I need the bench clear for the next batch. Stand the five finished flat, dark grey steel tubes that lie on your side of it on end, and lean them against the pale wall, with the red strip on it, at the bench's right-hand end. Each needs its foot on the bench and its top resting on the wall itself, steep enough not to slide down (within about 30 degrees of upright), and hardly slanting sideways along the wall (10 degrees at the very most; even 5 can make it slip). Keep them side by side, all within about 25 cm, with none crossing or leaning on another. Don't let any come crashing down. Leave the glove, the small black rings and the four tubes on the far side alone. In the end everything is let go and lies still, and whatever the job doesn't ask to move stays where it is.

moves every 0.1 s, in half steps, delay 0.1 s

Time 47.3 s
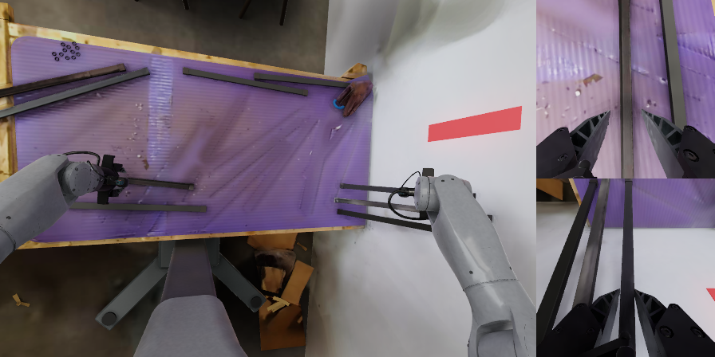C607 R672664235562579496507499600020e617565179 L447738246527596497488500401046e420609210

R500516500 L500514498
R498514500 L500512498
R498514500 L500514498
R496514500498500502520 L502510496500500500460
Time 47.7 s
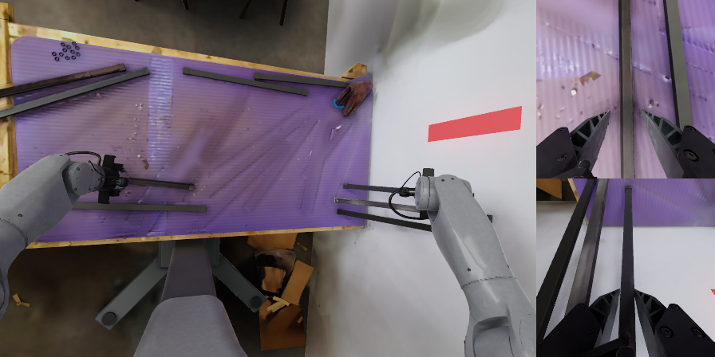C607 R674665235562579496507499600020e617566179 L447741246527596497488500401046e423610210

R496512500498500502520 L502504496500500500460
R492510501500500502513 L500502498500500500468
R490508503 L498502498500498500481
R490508501 L500500498500498500481
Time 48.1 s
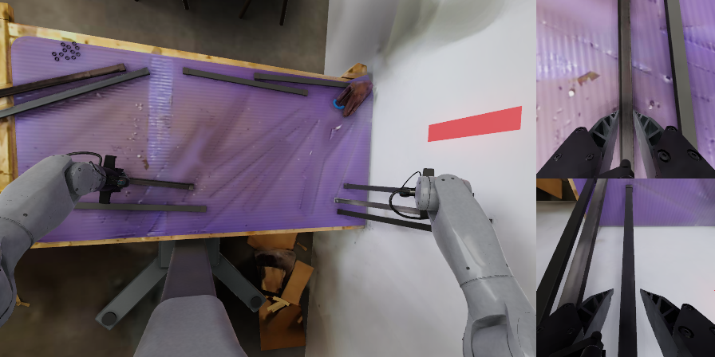C607 R674666235562579496508499600039e617567180 L447741246528596497487500401020e425611210

R492508501 L500500498500500500481
R492508501
R488504501 L498496500
R484504501 L500492500
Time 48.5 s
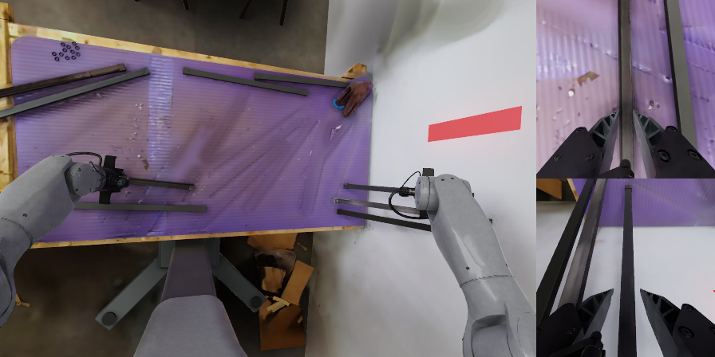C607 R673666235561579496508499600039e617567180 L447741246528596497487500401020e424611210

R484502499 L498490500
R488500499 L498488500
R488500497 L498488500
R488500499 L498490502
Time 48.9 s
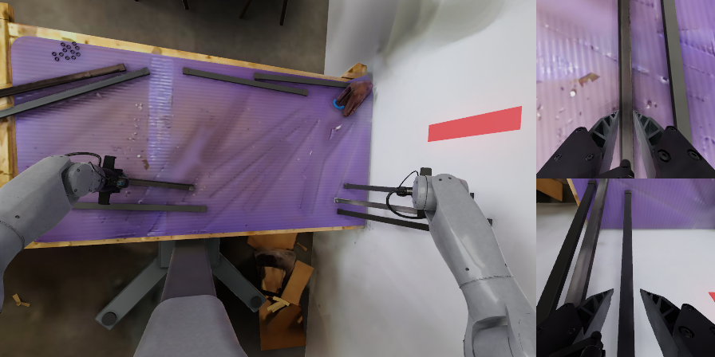C607 R671666235561579496507499600039e617567179 L447739246528596496487500401020e421609210

R492500499 L500494502
R492500499 L500494502
R490498499 L500490502
R488498499 L498488502
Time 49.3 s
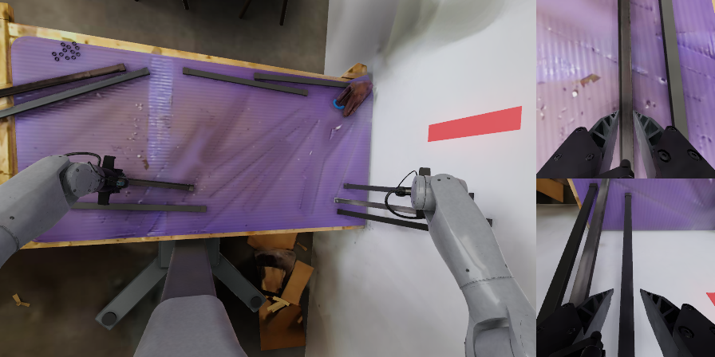C607 R670665235561579496507499600039e617566179 L447738246528596496487500401020e419608210

R490498499 L498490502
R490498499 L498490502
R490498499 L500490502
R490500501 L500490502
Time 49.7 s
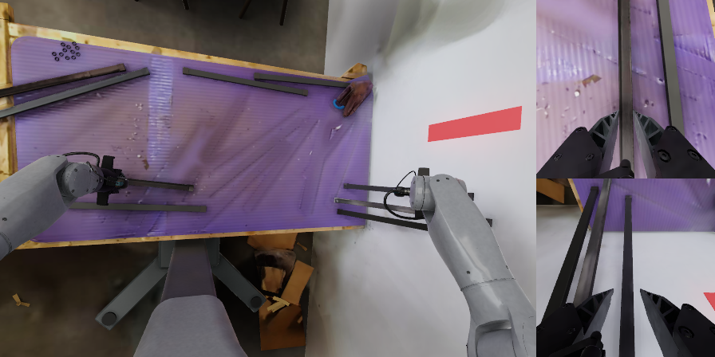C607 R668664235561579496507500600039e617565179 L447736245527596496487500401020e417607210

R492500501 L500494502
R494502500 L498496504
L498498504
hold
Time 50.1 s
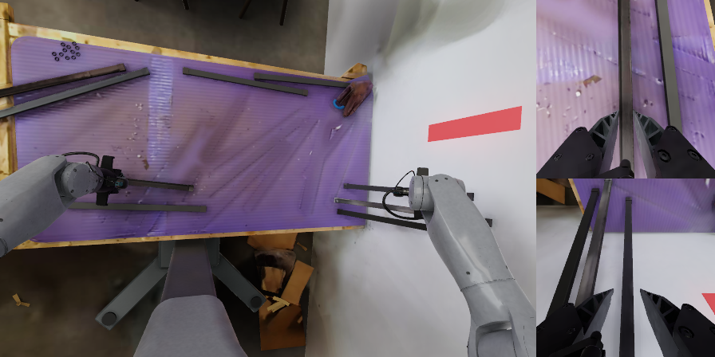C607 R667664235561579496507500600039e617565179 L447735246527596496487500401020e416607209

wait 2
R469508512501498508500e498504504
R393524544502496528500e497510514
R292532584502488554500e492516531
R202516615502476572500e490518549
R300498582502480546500e493512537
